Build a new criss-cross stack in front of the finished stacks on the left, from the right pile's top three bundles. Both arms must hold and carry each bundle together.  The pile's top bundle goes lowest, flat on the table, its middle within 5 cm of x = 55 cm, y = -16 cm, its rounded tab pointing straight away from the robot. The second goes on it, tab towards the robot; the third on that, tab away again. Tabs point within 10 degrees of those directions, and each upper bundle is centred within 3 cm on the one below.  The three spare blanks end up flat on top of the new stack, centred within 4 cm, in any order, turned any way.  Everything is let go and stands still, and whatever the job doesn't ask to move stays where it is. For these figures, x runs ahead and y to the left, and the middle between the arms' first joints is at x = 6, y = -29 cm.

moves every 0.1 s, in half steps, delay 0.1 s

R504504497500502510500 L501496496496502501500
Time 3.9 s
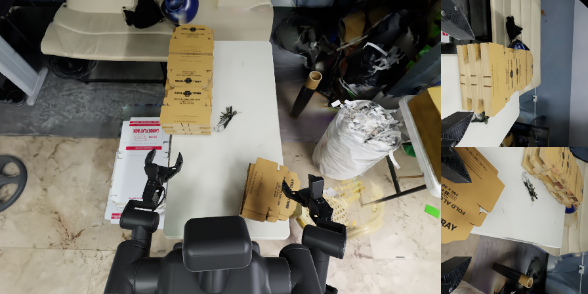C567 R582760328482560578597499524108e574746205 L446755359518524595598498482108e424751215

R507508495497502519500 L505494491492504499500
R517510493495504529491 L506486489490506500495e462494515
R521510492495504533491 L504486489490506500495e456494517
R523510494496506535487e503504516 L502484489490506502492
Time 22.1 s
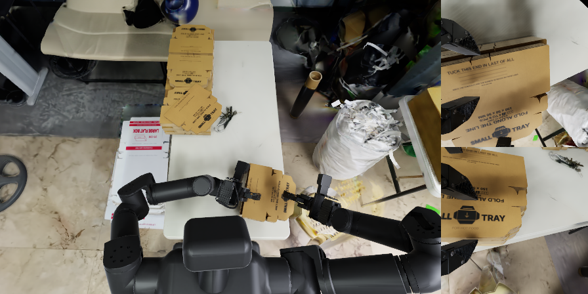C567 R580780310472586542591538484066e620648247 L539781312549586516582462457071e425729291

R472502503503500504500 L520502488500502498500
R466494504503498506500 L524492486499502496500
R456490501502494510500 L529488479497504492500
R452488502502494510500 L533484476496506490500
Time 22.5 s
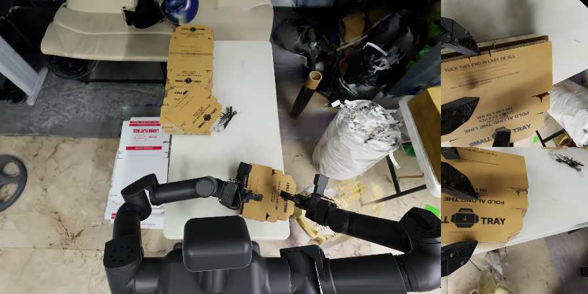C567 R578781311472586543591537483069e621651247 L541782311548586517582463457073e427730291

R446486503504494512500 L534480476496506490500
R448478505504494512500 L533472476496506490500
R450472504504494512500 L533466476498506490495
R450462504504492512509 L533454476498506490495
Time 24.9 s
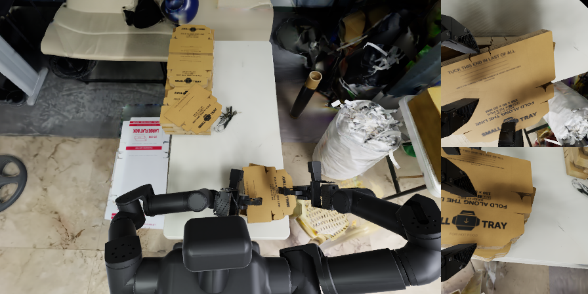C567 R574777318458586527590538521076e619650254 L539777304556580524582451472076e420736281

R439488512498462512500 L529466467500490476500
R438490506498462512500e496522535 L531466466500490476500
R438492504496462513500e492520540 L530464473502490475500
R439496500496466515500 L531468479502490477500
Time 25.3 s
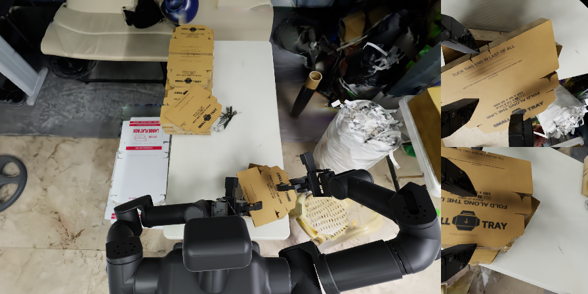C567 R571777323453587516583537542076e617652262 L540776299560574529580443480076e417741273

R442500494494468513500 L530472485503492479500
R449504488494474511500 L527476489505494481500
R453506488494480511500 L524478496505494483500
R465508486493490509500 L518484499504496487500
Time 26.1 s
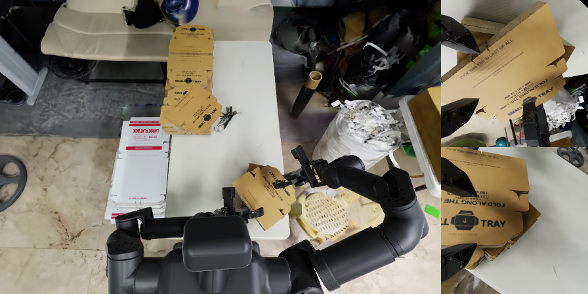C567 R568780326450586508574538556074e614655270 L542779294564570532576437484075e416745266

R491500497 L500498502
R494498499498500502500 L498500498
R496500503 L495502497500500500500
R499500504 L495506495
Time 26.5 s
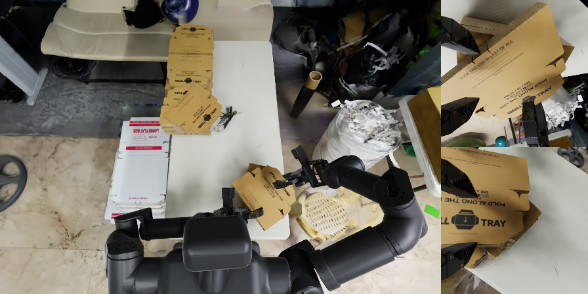C567 R569781326450586507573538556072e614656271 L542779294564569533576437484072e416745265

R503500506502500500500 L495508493498500502500
R503500506 L495506493
L497502496
R500500502500502500514
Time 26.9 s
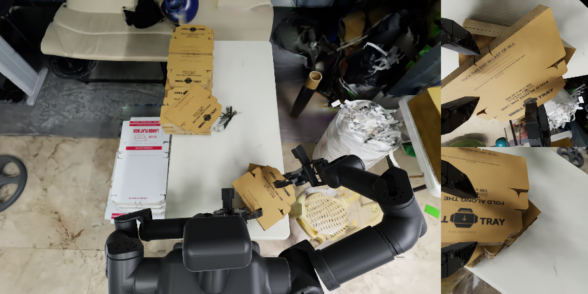C567 R569781327450586508573538556071e614656271 L541779293564570532576437484071e415745265

hold
R500500500500500500496
R500500500500500500490
R500500500500500500490
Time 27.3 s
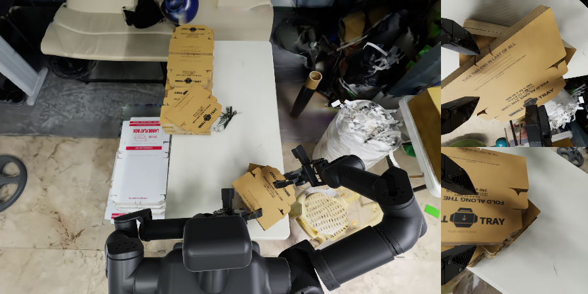C567 R569781327450586508574538556074e614656271 L541780293564570532577438484071e415745265

hold
hold
R509476507 L489478494
R516454511 L480454487
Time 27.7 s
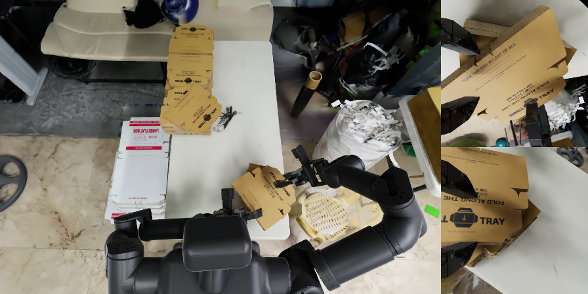C567 R569780327450586507573538556071e614655270 L540779292563571532577438485071e414744266

R523442506498514500500 L476444504502508502500
R527446489494528499500 L475448522507518505500
R524460476494536499500 L471462543511520506500
R522472474494536501500e527494433 L473476545511522506500
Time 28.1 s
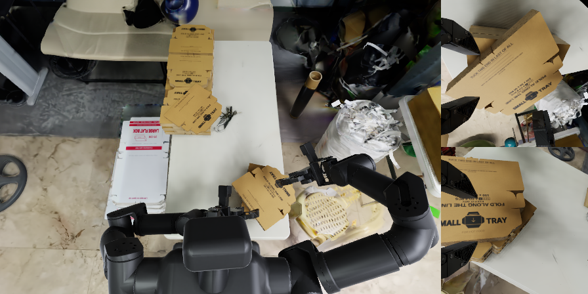C567 R575770325452587513582539541071e616650262 L535770293564572526576441475071e410739271

R517482467492536501500e526502435 L475486547512522508500
R515486467492538503500 L476490551513522508500
R511490460492538503500 L481494554513522506500e486462535
R512496453494538503500 L481498556513520506500e491466532
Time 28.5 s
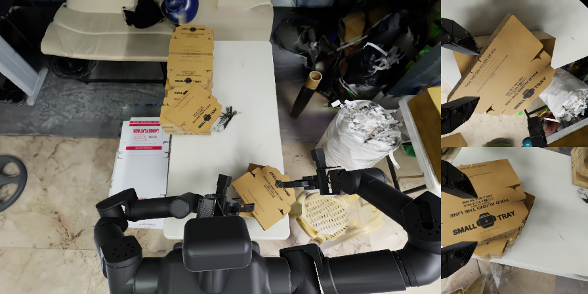C567 R578768318455587520589543515071e619648250 L531769300565573520573447458071e405730280

R506498448494536503500 L487498555513520506500
R503498447492536503500 L489498553513520506500
R499498445490538504500 L493498554513520504500
R495500446492538503500 L497500553511520504500
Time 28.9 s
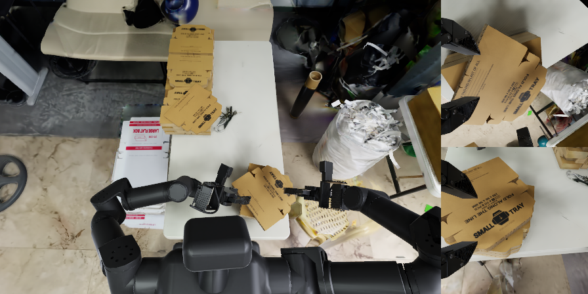C567 R578768308459587527589545489071e618643242 L528769309565574515567453443071e405723286

R489500445493538505500 L499500557513520504500
R485500446493538505500 L503500556513522504500
R482500454493536505500 L514496559512520502500
R482500463495532505500 L520488559512518502500
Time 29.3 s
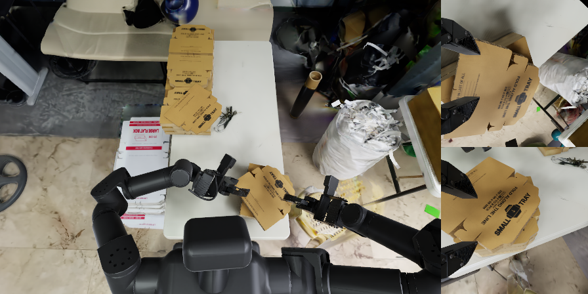C567 R575768299464587533580547464071e616638236 L529769319566574511558459430071e409718293

R487498474497522505500 L518490546509512503500
R486498478497520505500 L516492538506510501500
R489498484498520502500 L515494530506510501500
R487500482496516503500 L515494530506510501500
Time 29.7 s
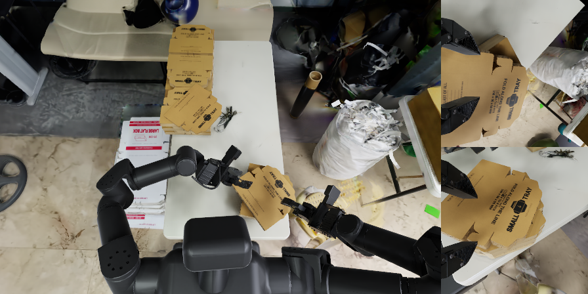C567 R573768295467587537572549451071e615637233 L533768327566575509552463423071e414714298

R489500486496514503500 L514494524506508499500e522496510
R492498491498512502500 L510496521504506499500e517500507
R497498494500506502500 L506496509
R497498494500506500500e504506485 L506496509502502500500
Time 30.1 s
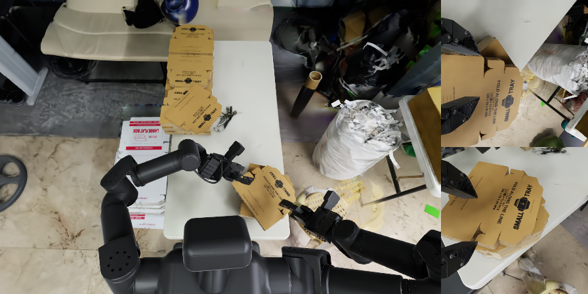C567 R571768293468587538568549445071e615637232 L535767330567574507549464420071e417712300

R495500493500510500500e503506483 L508498511504504501500
R488498492501510504500 L511498514506506501500
R490500489499510504500 L510498512504508499500
R491498493498510502500 L508500511504506499500
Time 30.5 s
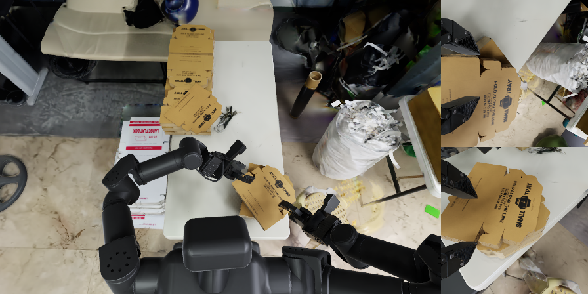C567 R570768291470586540563550441071e616638230 L536767331567574506545466417071e419712301

R493498495498506500500 L504500510
R495500497
hold
hold
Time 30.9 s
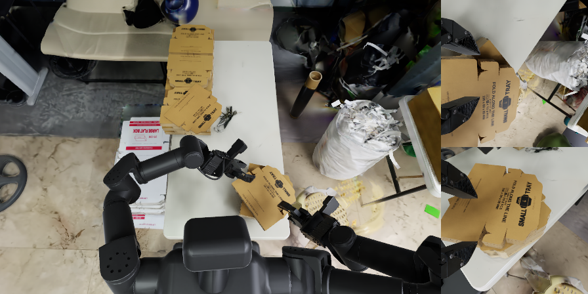C567 R569768291471587540562549439071e617640230 L537767333567574507544467417071e420711301

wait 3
R500518502500502500500 L506516499500502500500
R499536504500504500500 L512532500500504500500
R494552503500504502500 L511550494
R492560503 L509558490
R492550503 L508548485
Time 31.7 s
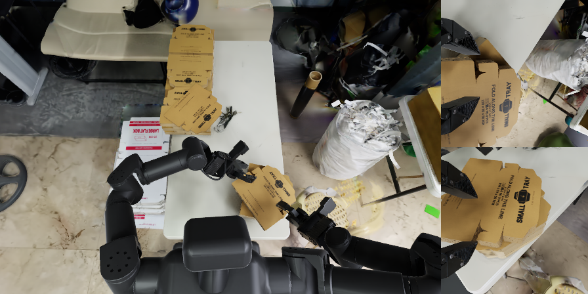C567 R568776292472586542560550438071e621648233 L539775333567574506543468416071e422713301

R491534508 L509534482
R489512516 L512514478498504498500
R483498519502500502500 L515506471496504499500
R480490524507498503500 L519496466495506497500
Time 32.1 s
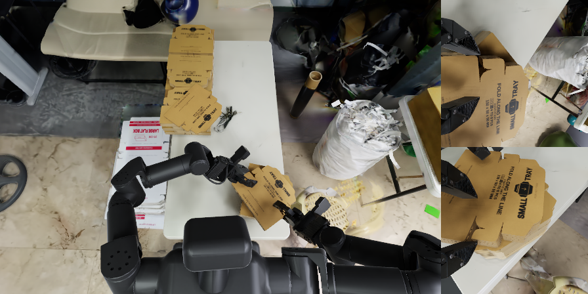C567 R567781294472587541560549437071e624656235 L540779330567574505542468415071e423716300

R474484527509496507500 L525494455493508495500
R476482524509496507500 L523492458491508495500
R472478529511496506500 L527490453491508493500
R469476534511494506500 L531486446491510493500
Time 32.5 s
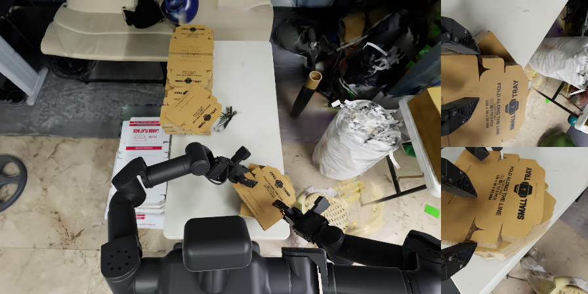C567 R566781294472587541560549437075e625657235 L541779330567574505542468415074e424716300

R469470532511494506500 L532478448490510491500
R471464531513494508505 L532470448490510491500
R475454533513496506500 L532460448490510491500
R477446532513496506500 L532450448490510491500
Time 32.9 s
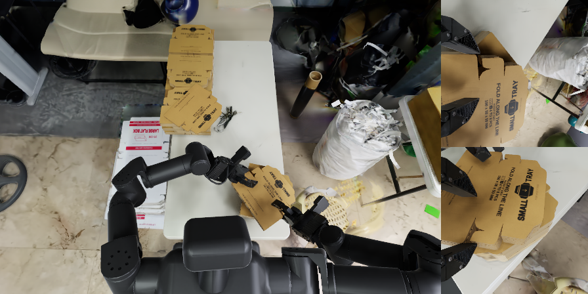C567 R566779294471587541559549436076e624655235 L541778330567574506543468415075e424716300

R477456532513494506500 L532460448490510491500
R477468532513494506500 L532470448490510491500
R475474531513496506500 L530478446490510491500
R477474532513496504500 L531478446490510491500
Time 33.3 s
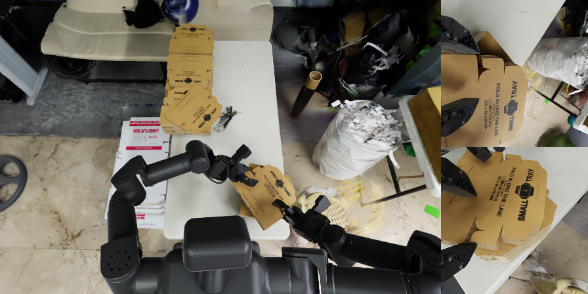C567 R565777294471587540559550437076e623652234 L541775330567574506543468415075e424715301

R477474532513496504500 L531480446490510491500
R477476530513494504500 L531480446490510491500
R477476530513494506500 L531480446490510491500
R479476530513494506500 L531480446490510491500
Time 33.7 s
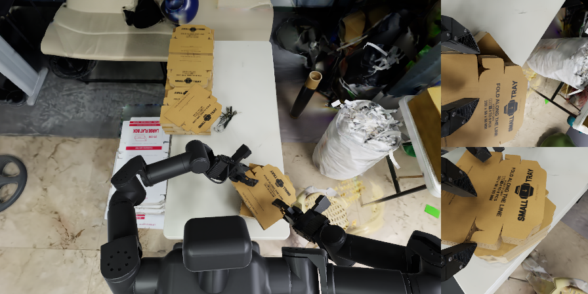C567 R565776294471587541559550437076e623652234 L541775330567574506543469415075e424715301

R479476530513494506500 L531480444490510491500
R481478532513496504500 L531480444488510492500
R466478540511490504500 L512482449488506492500
R449478549511486504500 L490482455488500492500
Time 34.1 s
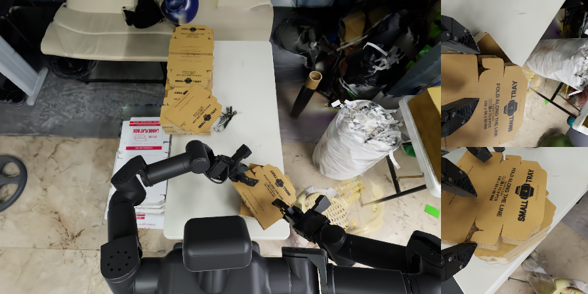C567 R565777294471587540560549437076e624654234 L540775330567574507544468416075e421715300

R433474560513480504500 L469484463490494491500
R428474565513478504500 L462482466490492491500
R439474557511482506500 L476484464490496491500
R437474557511482506500 L478482463490494489500
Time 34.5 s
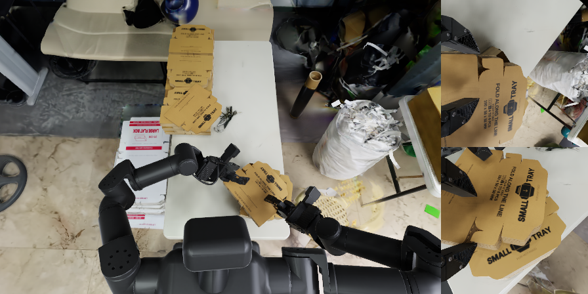C567 R556776300467587536567549444076e626664237 L528775334565575514553469421075e411716296

R433478560511478504500 L470482465490492489500
R427474563511478506500 L466486469490492491500
R425474563511480506500 L469484471492492491500e457514463
R422474564511480506500 L465482473492490491500e454514457
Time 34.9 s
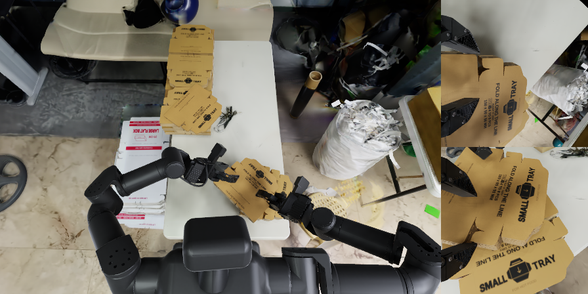C567 R547777306464588530575547452076e627678240 L515775336564574522561468428075e401716289

R423472562510480509500 L469484473492490491500
R423470560510480509500 L471482474492490489500
R419472562509480507500 L468482477494490489500
R417472559508482509500 L470484477494490489500
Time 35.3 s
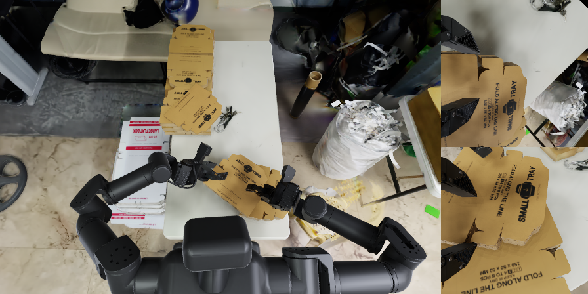C567 R536777314462589525581545463076e624697246 L501775339560574530571468437075e392716281

R417472559508480509500 L472484478494490491500
R412474555506478509500 L470484479494490491500
R414474553506480509500 L474484480494490489500
R411478549506480509500 L476488480494490489500
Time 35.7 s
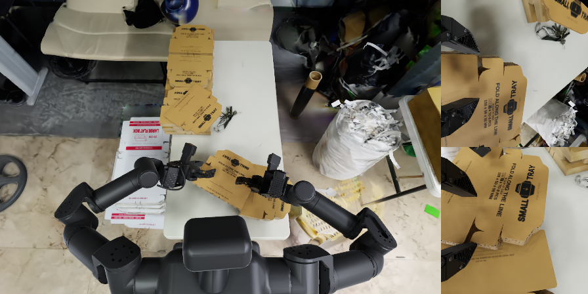C567 R526777322459589520585545474076e616713256 L487775342556574538579469447075e384713273

R409482548504478510500e434556566 L477492482494490489500
R410482546504478510500e434548564 L481494481494490489500
R410488544504480510500 L485500482496490488500e482500466
R408494542504480510500 L485504484496490488500e484502466
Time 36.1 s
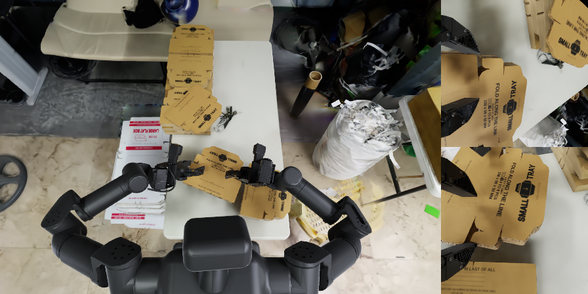C567 R515779330458590514589544485076e604721268 L474777345550574546585468458075e378710266

R409496538502480510500 L489506484496492488500
R409498536502480510500 L494510487496494488500
R407504536502480512500 L494516489496494488500
R404504532502482512500 L494520489496492488500
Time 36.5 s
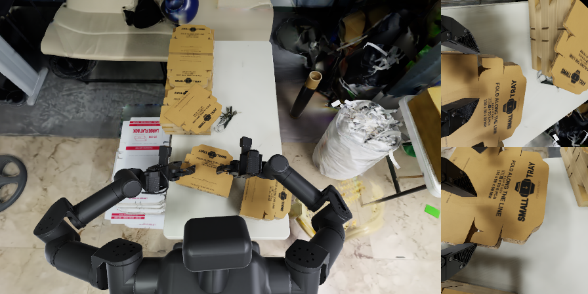C567 R505785338459591509591542495076e592724279 L463782347545574551589469467075e375709261

R403504528502482512500 L498524490498492488500
R401506529500480514500 L499528492498492488500
R401504525500480514500 L501526492498494488500
R398502523500482514500 L503524493498494488500
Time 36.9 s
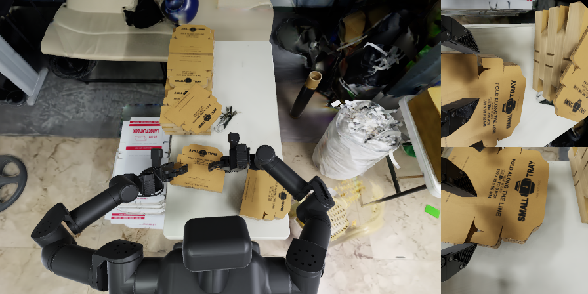C567 R496793345459591505591541505076e580723288 L453789349539573556592468477075e374709257

R394504524498482514500 L501526496498494488500
R409492513498486514500 L517514491498498488500
R428488504500490512500 L529512489500502488500
R439498500500494514500 L535518490500504488500
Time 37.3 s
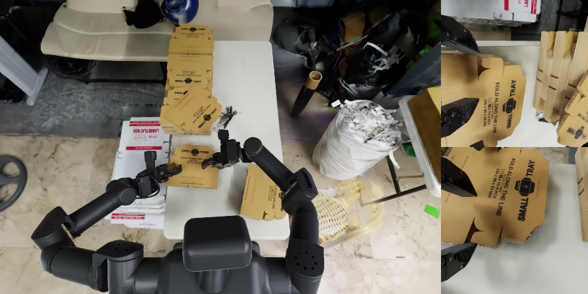C567 R489799349459591502591540511076e569721294 L446795351535573558593468484075e374710256

R453498498498496512500 L531518489499504492500
R467492495497498509500 L529510489499504492500
R476490500501498506500 L521502494499502494500
R482492501 L515504495
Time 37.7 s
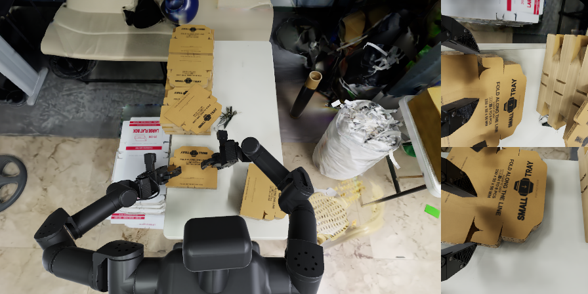C567 R488803350459591502591540512074e566721295 L445800350535574558593468485075e374711255

R488494500501500504500 L512502496499502496500
R490494502 L512500496
R494496501 L508498499500500498500
R498498500 L504500499
